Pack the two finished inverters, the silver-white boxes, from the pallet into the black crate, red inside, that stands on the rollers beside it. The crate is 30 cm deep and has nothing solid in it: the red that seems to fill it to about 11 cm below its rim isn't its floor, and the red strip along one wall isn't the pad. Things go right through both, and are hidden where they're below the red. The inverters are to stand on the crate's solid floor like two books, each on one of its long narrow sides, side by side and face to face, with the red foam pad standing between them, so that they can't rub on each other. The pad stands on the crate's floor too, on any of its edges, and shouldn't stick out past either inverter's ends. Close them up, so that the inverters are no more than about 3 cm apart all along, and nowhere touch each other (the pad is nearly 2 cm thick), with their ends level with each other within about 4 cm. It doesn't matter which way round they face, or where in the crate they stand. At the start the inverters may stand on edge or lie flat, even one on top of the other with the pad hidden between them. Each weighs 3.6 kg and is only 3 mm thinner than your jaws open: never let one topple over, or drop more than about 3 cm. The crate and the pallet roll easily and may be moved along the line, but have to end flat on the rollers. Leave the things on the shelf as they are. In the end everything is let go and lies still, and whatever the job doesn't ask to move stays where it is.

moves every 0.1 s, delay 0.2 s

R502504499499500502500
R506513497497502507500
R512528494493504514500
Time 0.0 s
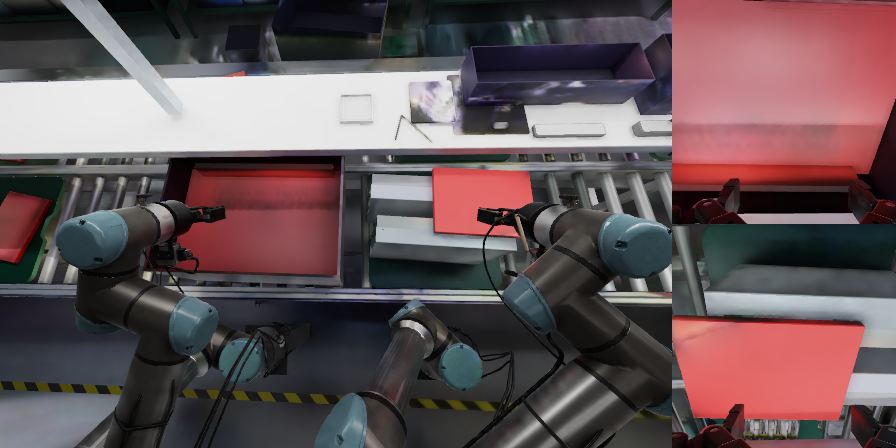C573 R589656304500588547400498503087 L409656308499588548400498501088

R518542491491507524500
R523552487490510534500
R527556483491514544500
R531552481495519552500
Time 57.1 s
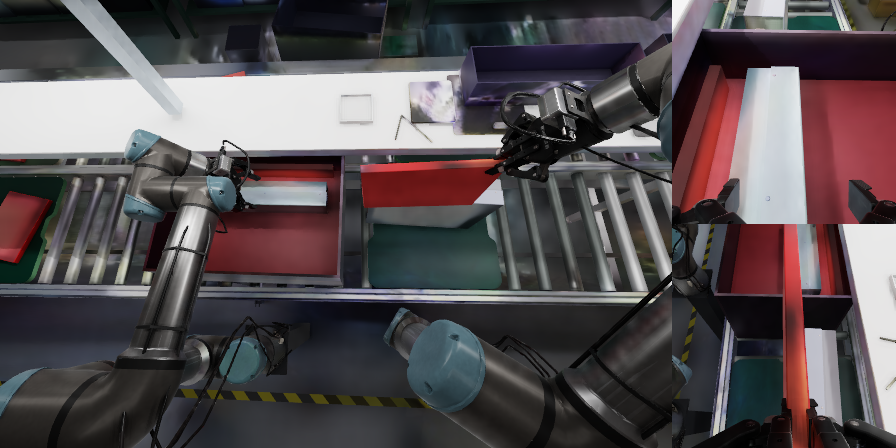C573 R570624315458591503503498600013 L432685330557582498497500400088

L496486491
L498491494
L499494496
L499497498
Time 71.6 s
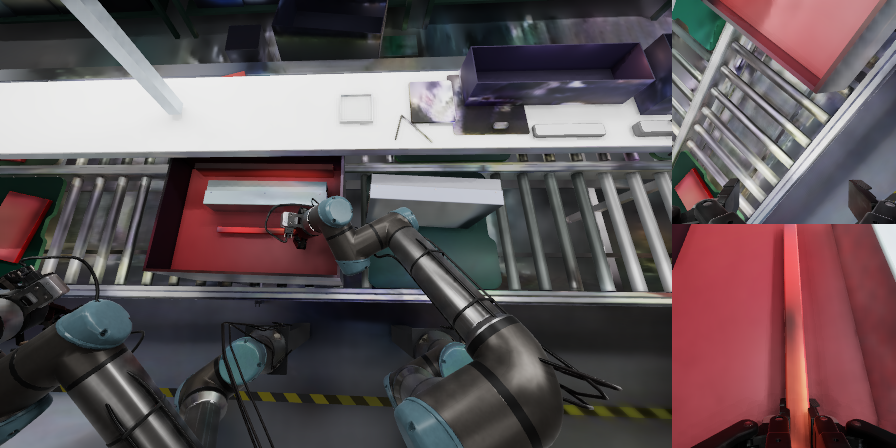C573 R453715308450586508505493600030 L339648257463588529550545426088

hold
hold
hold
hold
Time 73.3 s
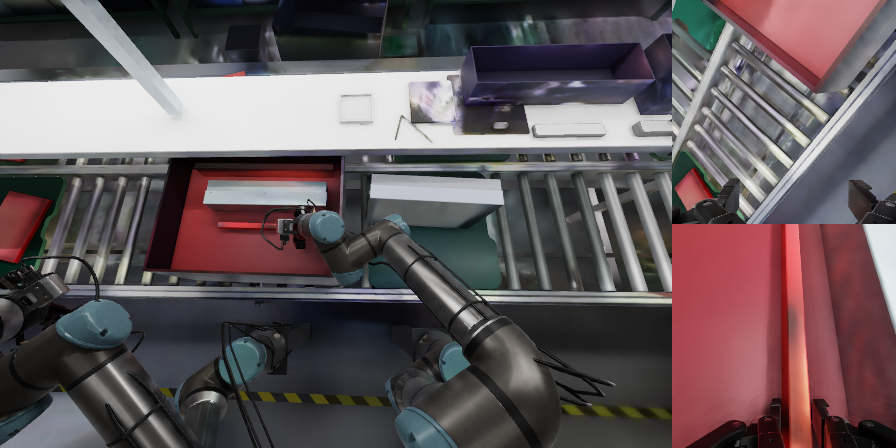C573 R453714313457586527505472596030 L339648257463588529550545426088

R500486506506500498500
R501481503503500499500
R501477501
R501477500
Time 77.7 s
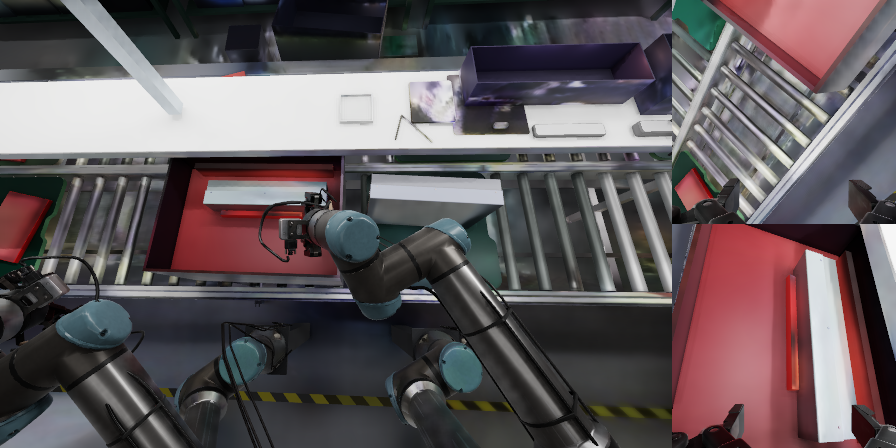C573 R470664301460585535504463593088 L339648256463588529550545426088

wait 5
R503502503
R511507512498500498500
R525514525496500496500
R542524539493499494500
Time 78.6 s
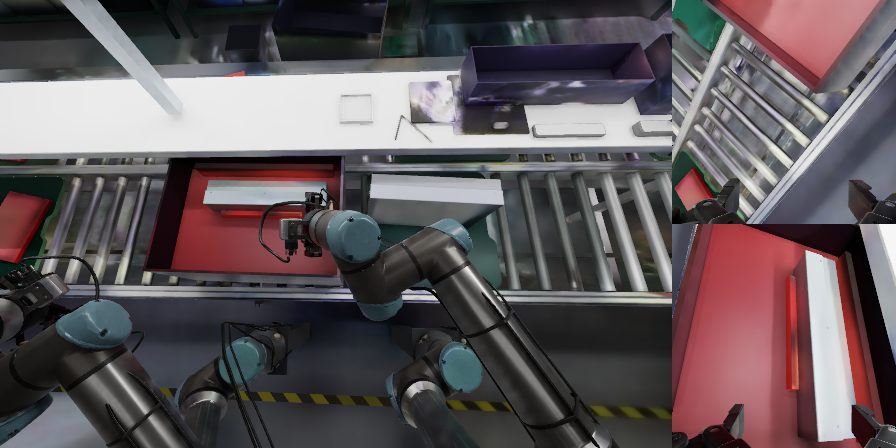C573 R471664301460585535504463593088 L339648256463588529550545426088

R561532552490499493500
R580538561487499493500
R598542566484498494500
R580534551487499496500
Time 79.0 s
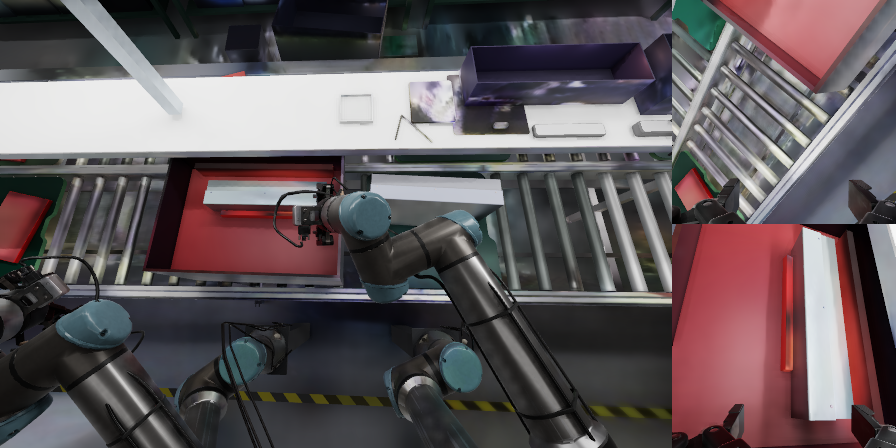C573 R480669309464588531502468595088 L339648256463588529550545426088

R591534550485499499500
R601534546484499502500
R617534545483500506500
R596527534487500506500
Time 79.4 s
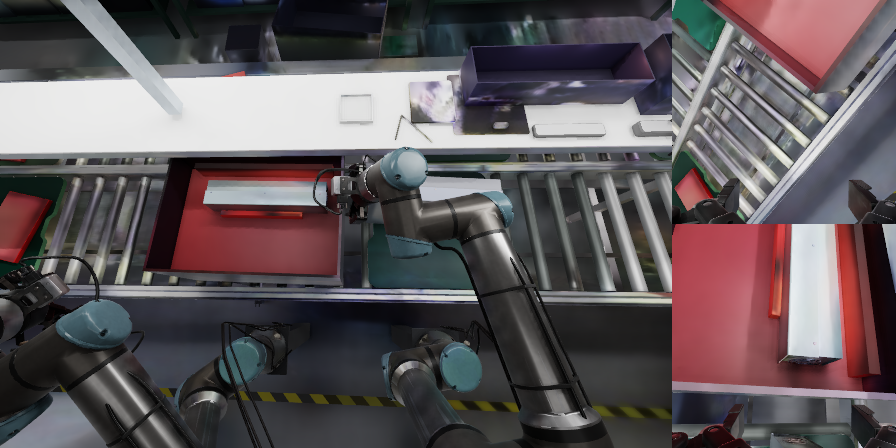C573 R501677323467592519499479598088 L339648256463588529550545426088

R602525530487501509500
R606522524489501512500
R614520520490502515500
R616518515492504517500
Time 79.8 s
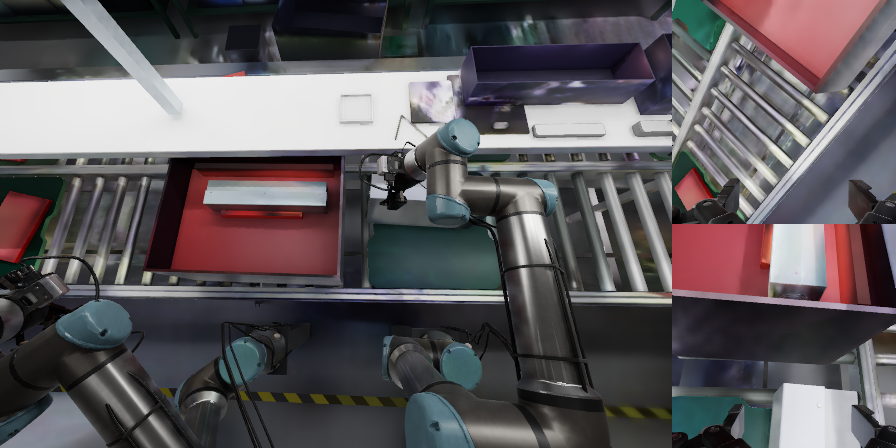C573 R526684332463592508500491600088 L339648256463588529550545426088

R611514510494505518500
R599511505497505517500
R582507502499505515500
R560505500500504511500
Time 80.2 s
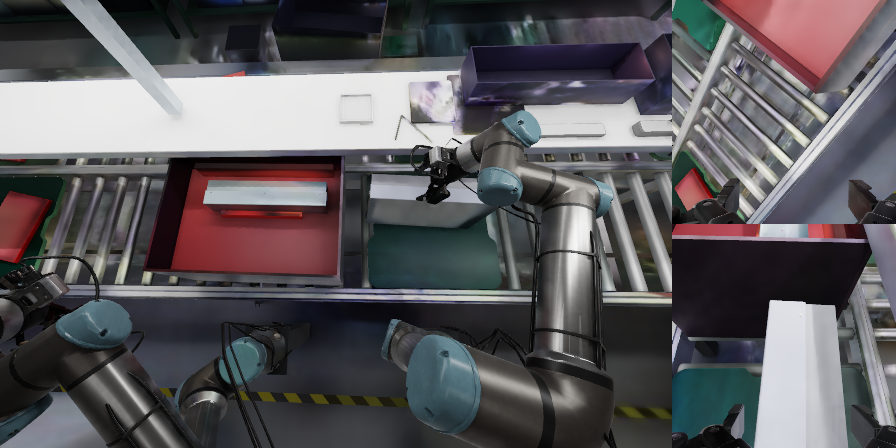C573 R553689336451587502503499600088 L339648256463588529550545426088

R539503500500503508500
R522502500500502504500
R512502500
R506501500
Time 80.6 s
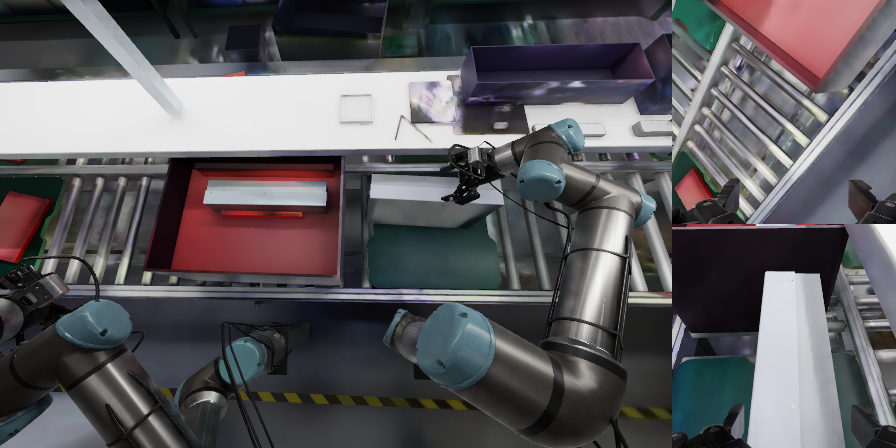C573 R569690336443582504507500600088 L339648256463588529550545426088

R503501500
hold
hold
hold
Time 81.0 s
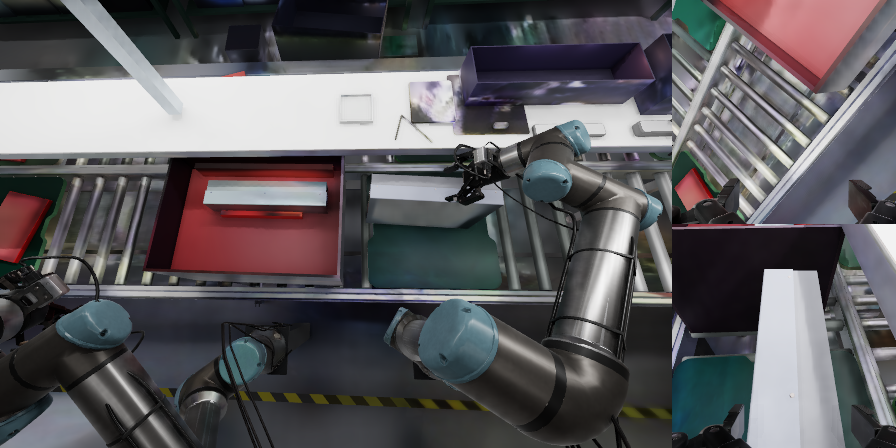C573 R571690336442581504507500600088 L339648256463588529550545426088

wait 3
R496504500
R493508500
R492509500
R491511500
R491512499
R492509499
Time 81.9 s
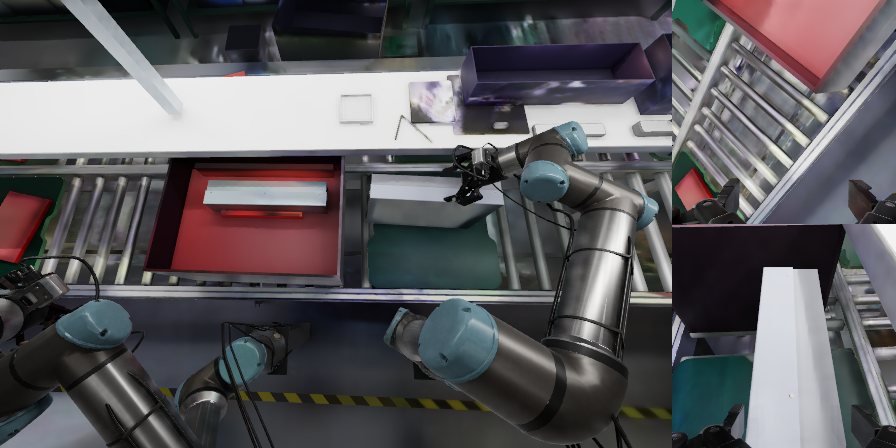C573 R570692336442581504507500600088 L339648256463588529550545426088

R493509499
R493508500
R493508500
R493509500
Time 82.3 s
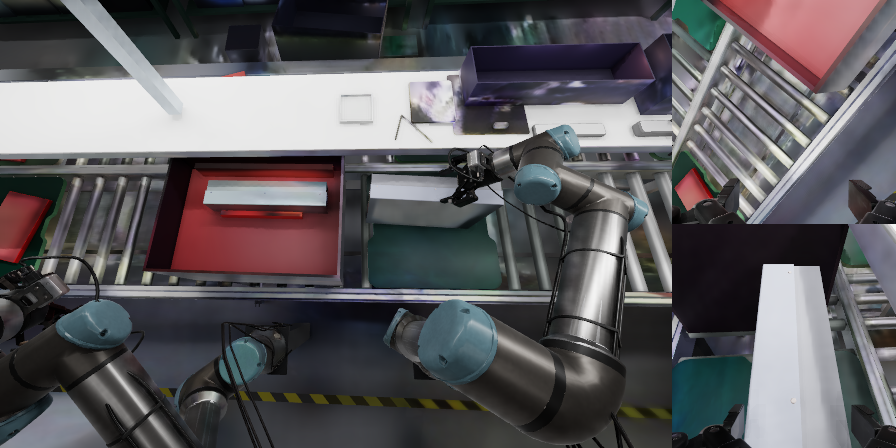C573 R569694336442581504507500600088 L339648256463588529550545426088

R494507500
R494507500
R494507500
R495506500
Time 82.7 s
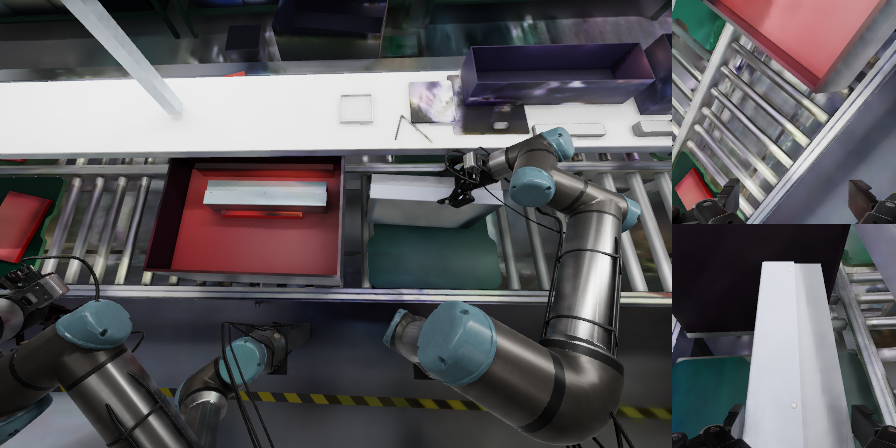C573 R567696336442581504507500600088 L339648256463588529550545426088

R495506500
R495506500
R495506500
R496506500
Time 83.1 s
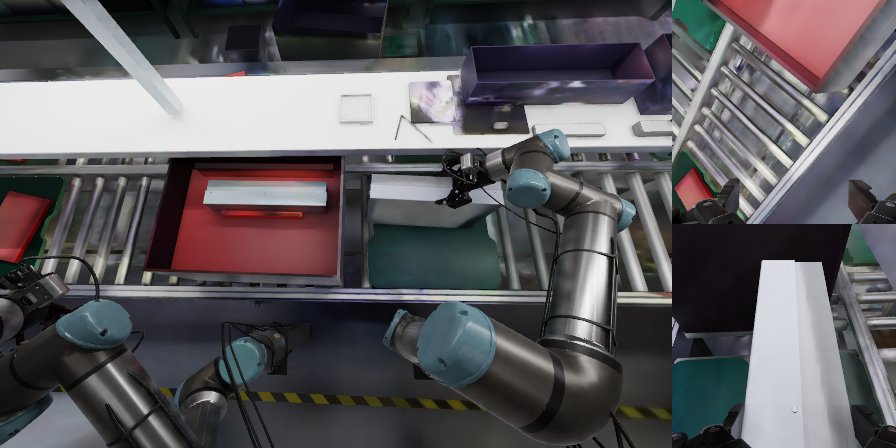C573 R566697337442581504507500600088 L339648256463588529550545426088

R496505500
R496505500
R497504500
R497504500
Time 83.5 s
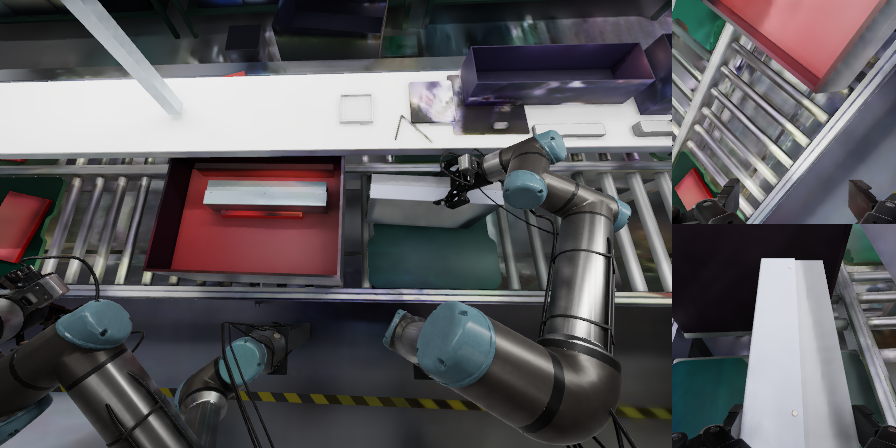C573 R565698337442581504507500600088 L339648256463588529550545426088

R497504500
R497504500
R497504500
R497504500
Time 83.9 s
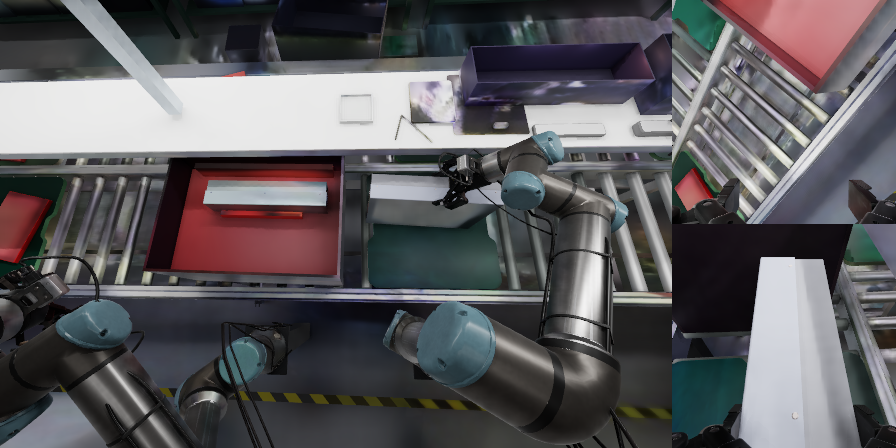C573 R565699337442581504507500600088 L339648256463588529550545426088

R497504500
R497504500
R497504500
R497504500
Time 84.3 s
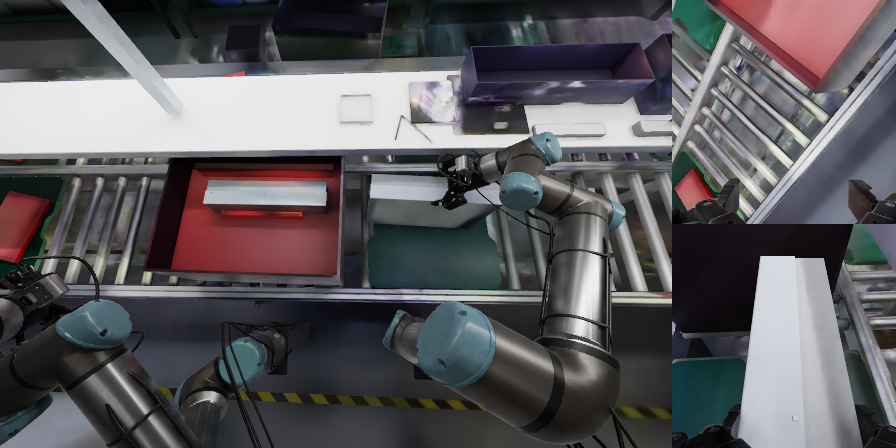C573 R564700337442581504507500600088 L339648256463588529550545426088

R497503499
R498502499
R499502499
R499501500
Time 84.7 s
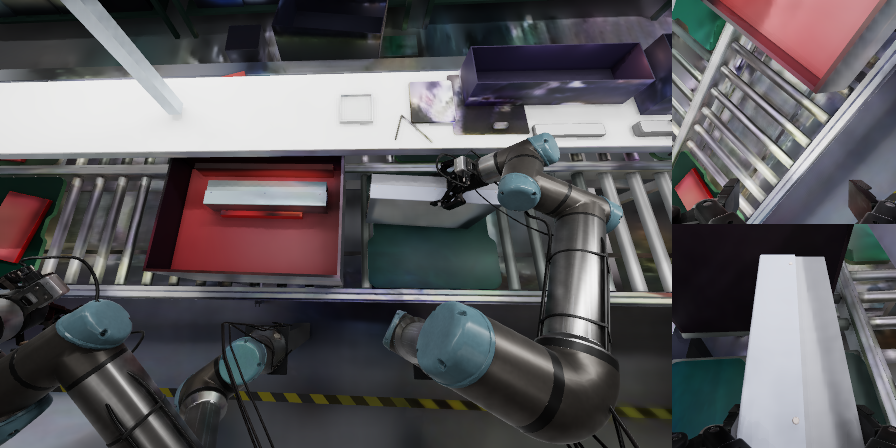C573 R564701337442581504507500600088 L339648256463588529550545426088

hold
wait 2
R500500500500500501460
R500500500500500501460
R500500500500500500460
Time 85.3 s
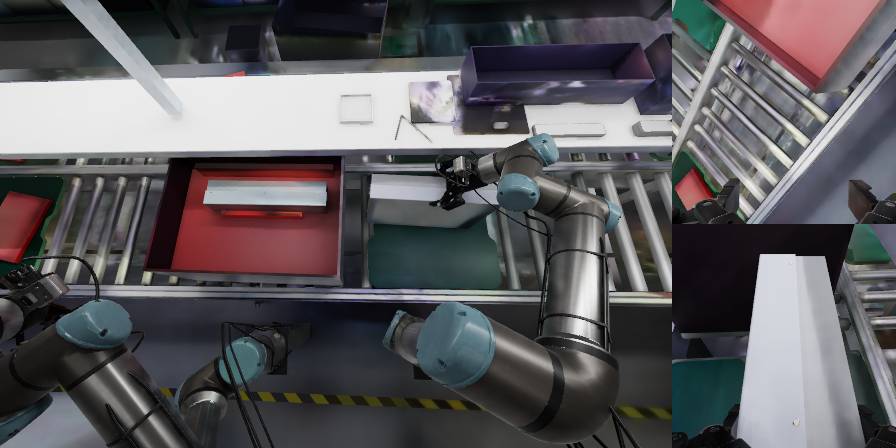C573 R563701337442581504507500600088 L339648256463588529550545426088

hold
R501500500500500500460
R501500500500500500460
R501500500500500500460
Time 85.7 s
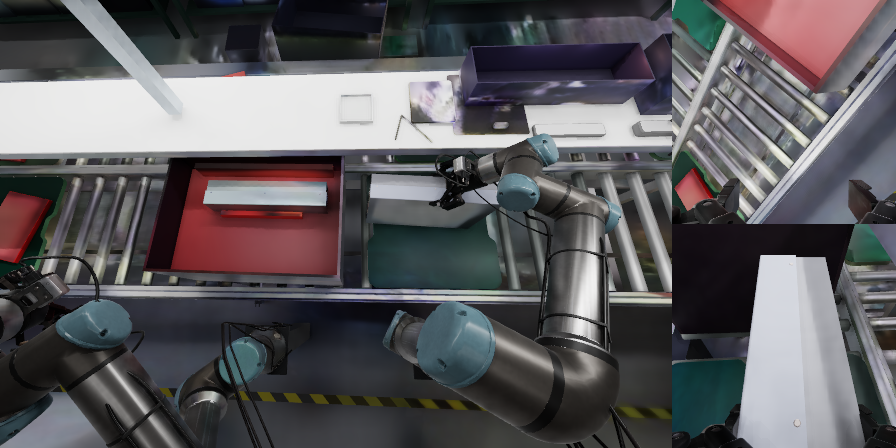C573 R563701337441581504507500600086 L339648256463588529550545426088

hold
hold
hold
hold
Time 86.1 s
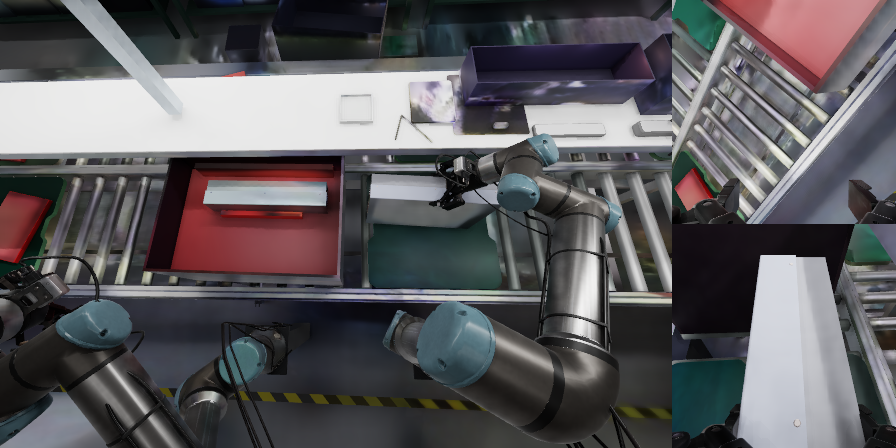C573 R563701337441581504507500600086 L339648256463588529550545426088

R500499500
R500498500
R500497500
R500497500
R500496500
R500495500
R500494500
R500492501
R499490501
R499488502
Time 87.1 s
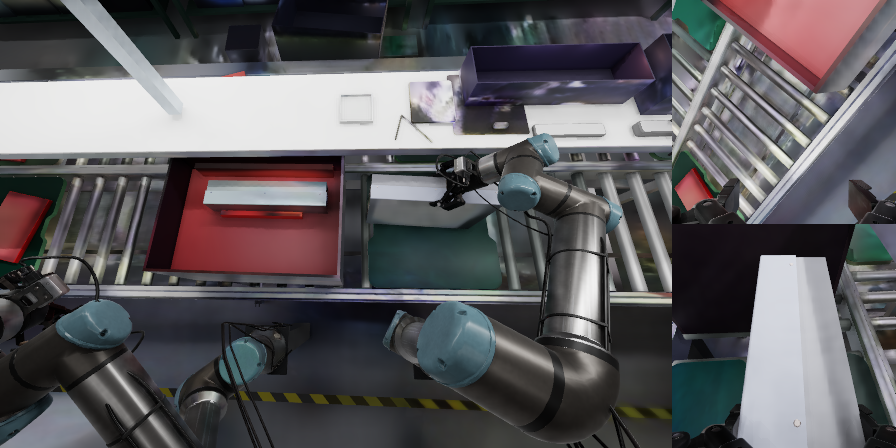C573 R563701336441581503507501600086 L339648257463588529550545426088

R499486502
R499484502
R499482502
R499481502
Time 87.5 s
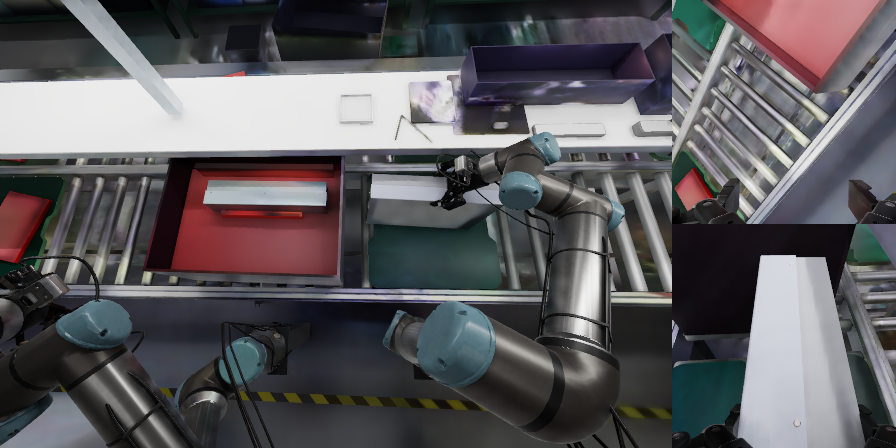C573 R563700336441581503507501600086 L339648257463588529550545426088

R499481502
R499481502
R499484502
R499487502
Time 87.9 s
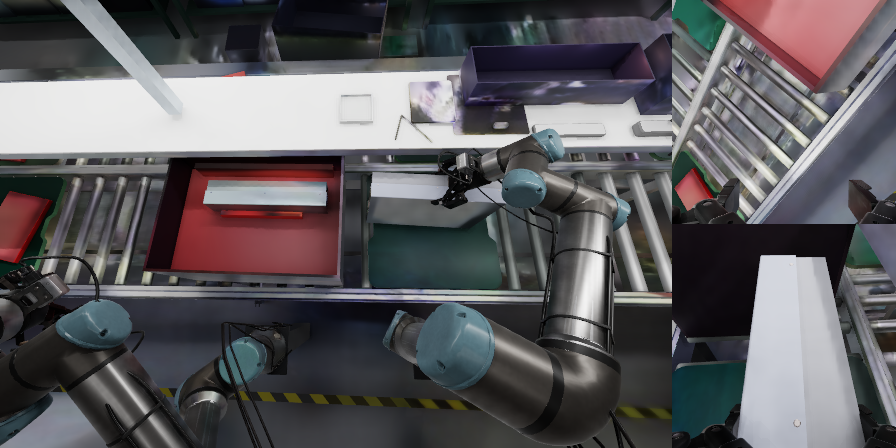C573 R563697336441581503507501600086 L339648257463588529550545426088

R499490502
R499492502
R499493502
R499493502
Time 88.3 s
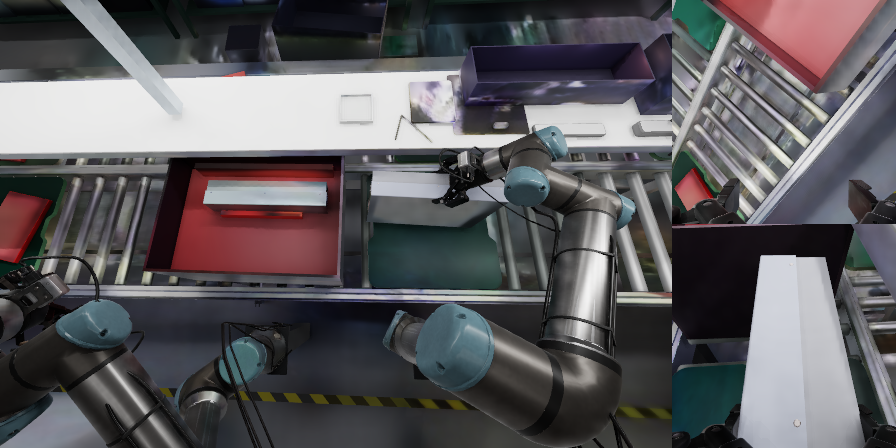C573 R563695336441581503507501600086 L339648257463588529550545426088

R499493502
R499494502
R499494502
R499494501
R499494501
R499494501
R499494502
R499494502
R499494502
R499494502
R498489499
R497484497
R495479495
R495477495
R495476495
R494474494
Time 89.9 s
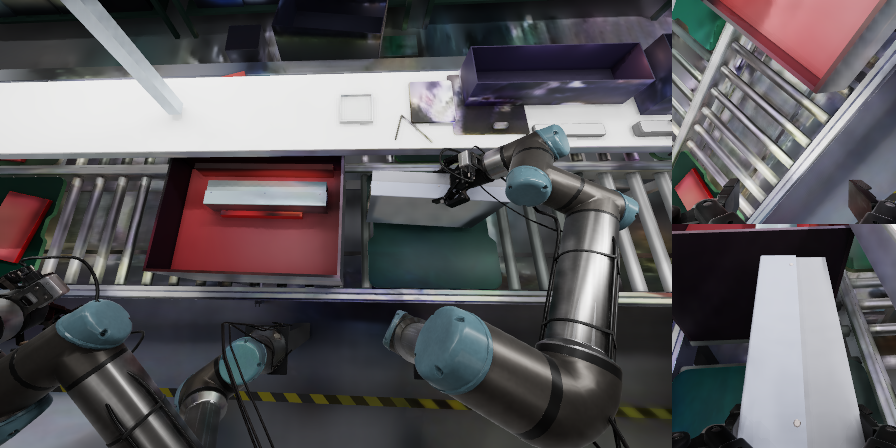C573 R563693335441581503507501600086 L339648257463588529550545426088

R494473494
R493472493
R493472493
R493472493
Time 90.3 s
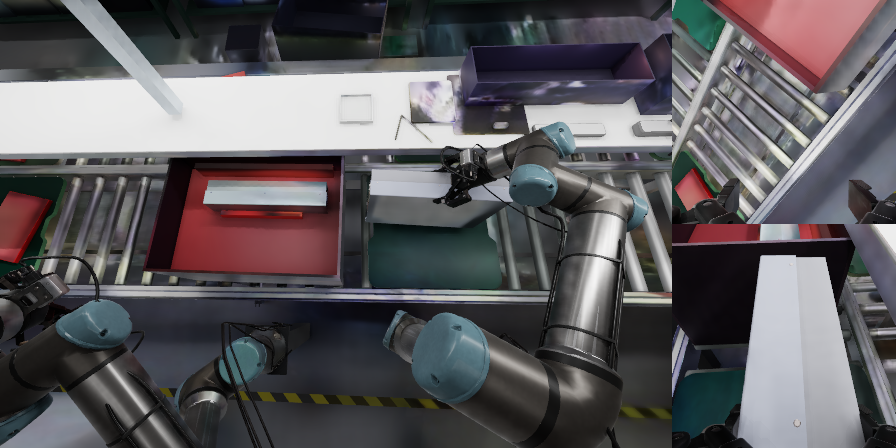C573 R562688334441581503507501600086 L339648257463588529550545426088

R493471493
R494476494
R494475494501499500490
R494475494
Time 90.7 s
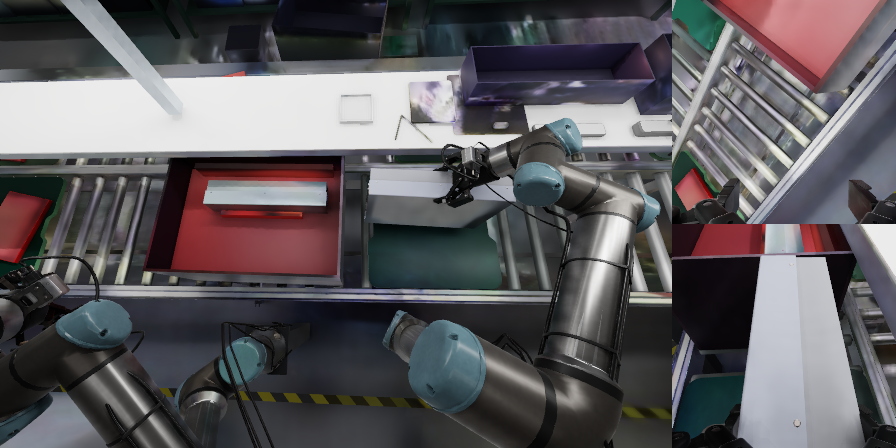C573 R561683332441581503507501600086 L339648257463588529550545426088

R493474493
R493473493
R493472492
R493472492
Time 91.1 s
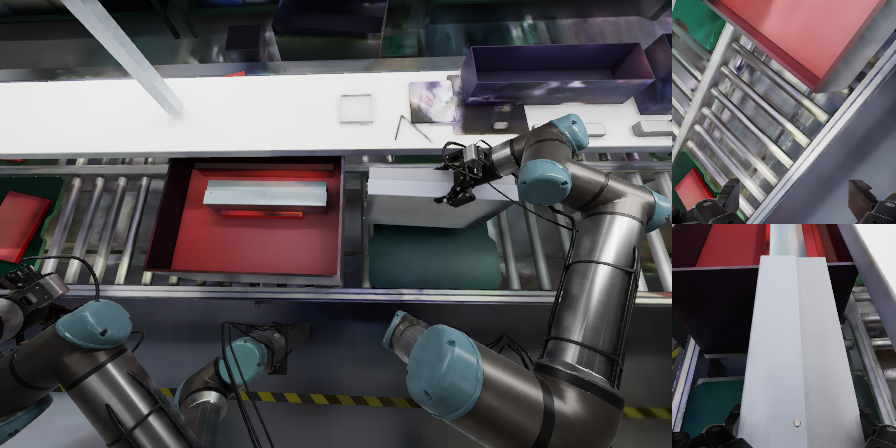C573 R560678330441581503507502600086 L339648257463588529550545426088

R493472492
R493473492
R493473492
R493473492
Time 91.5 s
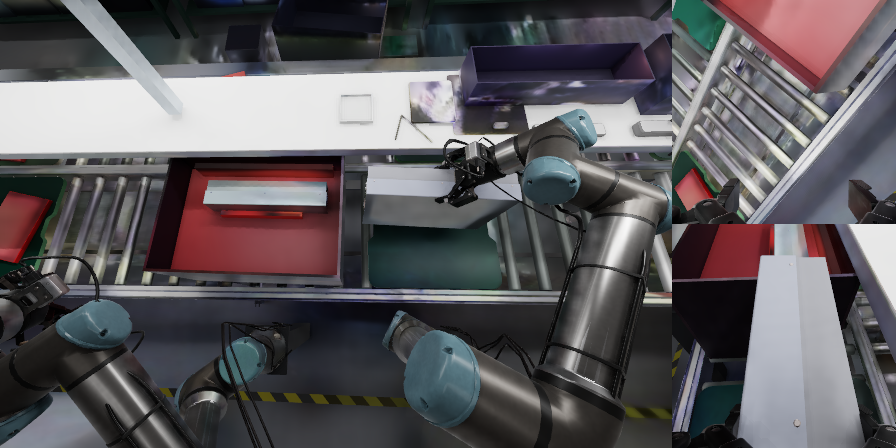C573 R558673328441581502506502600086 L339648257463588529550545426088

R493472492
R493472492
R493472492
R493472492
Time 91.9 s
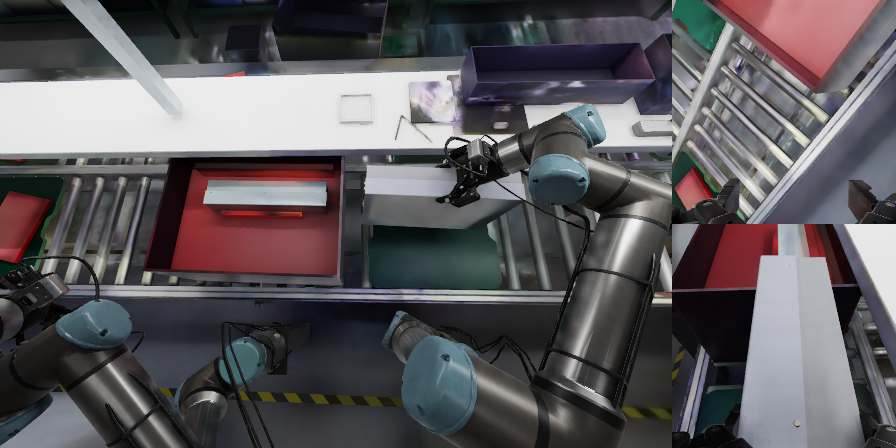C573 R557668326441581502506502600086 L339648257463588529550545426088

R493472492502499500490
R493473492
R493473492
R493473492
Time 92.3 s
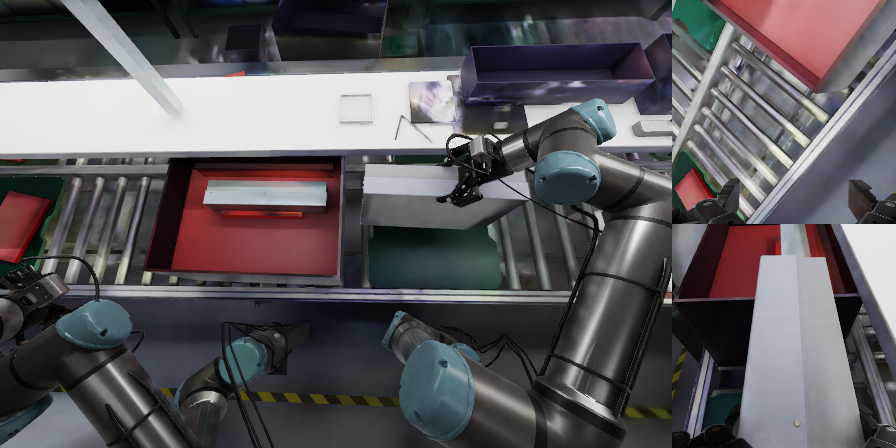C573 R556662324441581502506502600086 L339648257463588529550545426088

R492473492
R492472492
R492472491
R492472491
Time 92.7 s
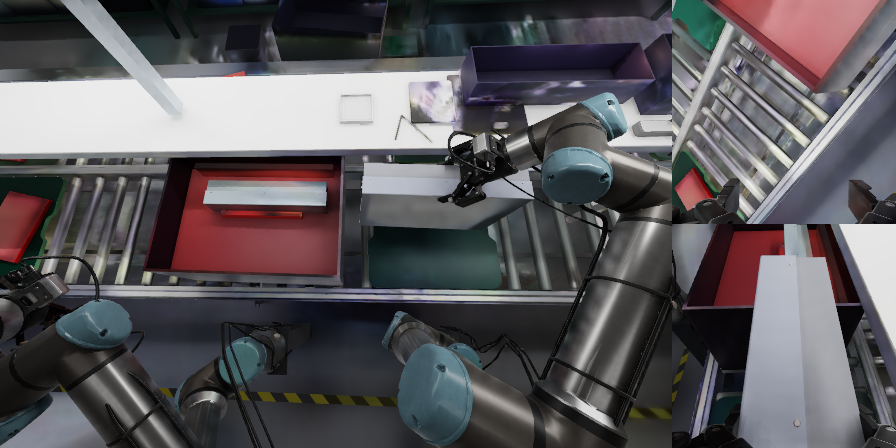C573 R554656322441581502505501600086 L339648257463588529550545426088

R492472491
R493473492
R493473492
R492473492
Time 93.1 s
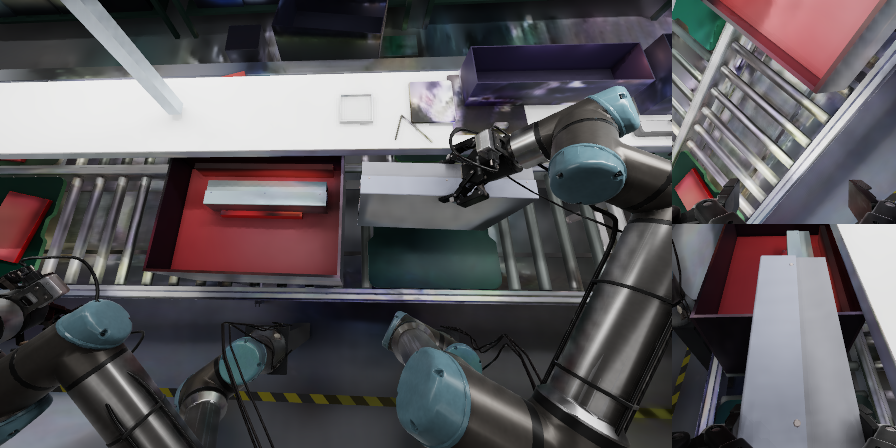C573 R553651320441581502505501600086 L339648257463588529550545426088

R492473491
R492472491
R492472491501499500490
R492472491
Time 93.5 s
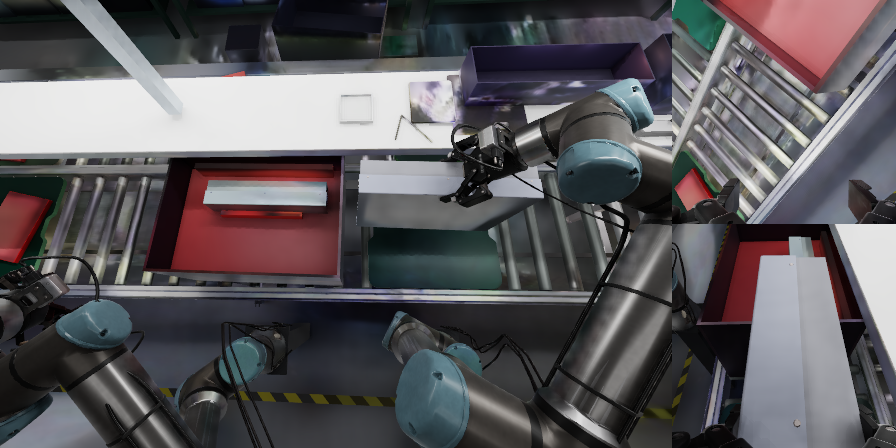C573 R552646318441581502505501600086 L339648257463588529550545426088

R492472491
R492474492
R492475492
R491475492
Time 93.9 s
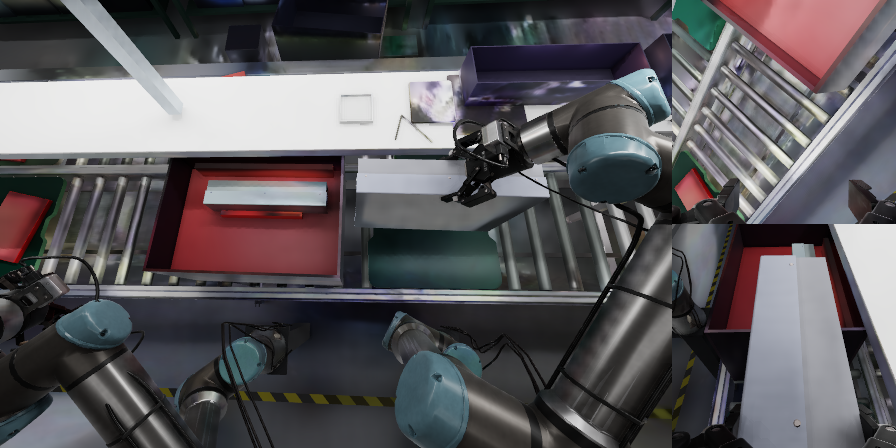C573 R550641316441581502504501600086 L339648257463588529550545426088

R491475491
R490475491
R490474491
R489474491
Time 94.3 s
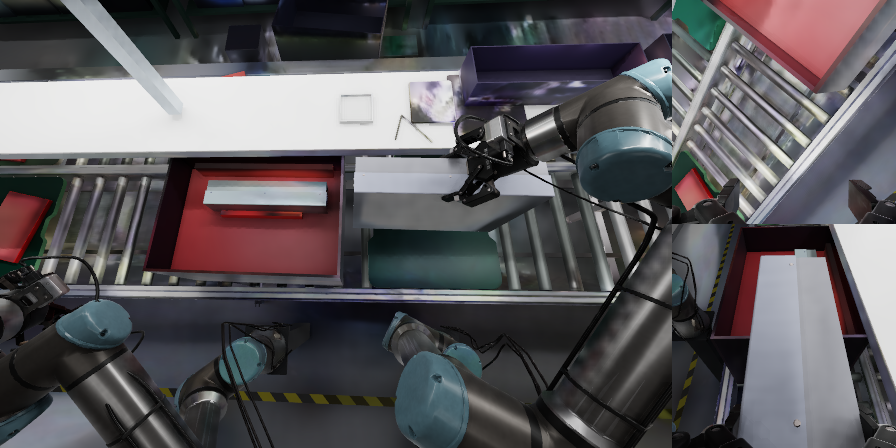C573 R549636314441581501504501600086 L339648257463588529550545426088

R489473491
R489475491
R486477492
R483480492
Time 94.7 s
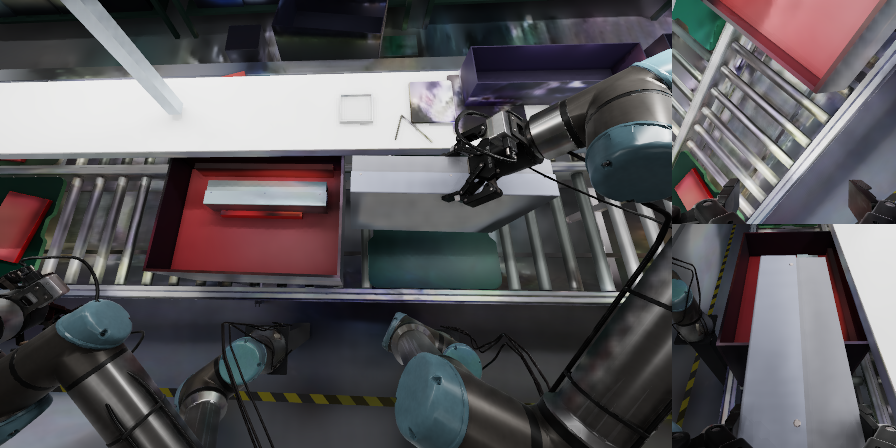C573 R547630312441581501504501600086 L339648257463588529550545426088

R480481492
R478482492
R477482492
R477482493
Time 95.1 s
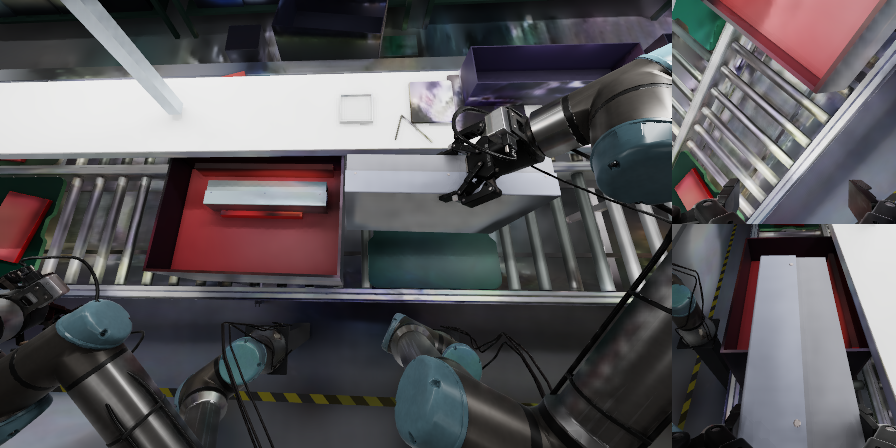C573 R544626310441581501504502600086 L339648257463588529550545426088

R477483493
R479484493
R478487494
R477489495
